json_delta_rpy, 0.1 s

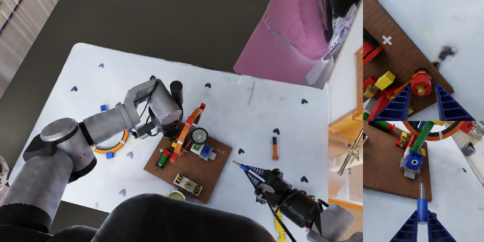R 334 -203 89, 47 76 -44, 84 -24 50, 15. L 423 101 48, 1 1 -100, 80 60 1, 35. Camera 140 -12 915, 36 8 -93, 23 -97 0

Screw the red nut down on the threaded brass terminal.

{"right": {"grip": 0.00}, "left": {"position": {"x": -1.4, "y": -1.9, "z": -0.3}, "rotation": {"roll": -0.4, "pitch": 0.3, "yaw": 1.5}, "grip": 0.00}}
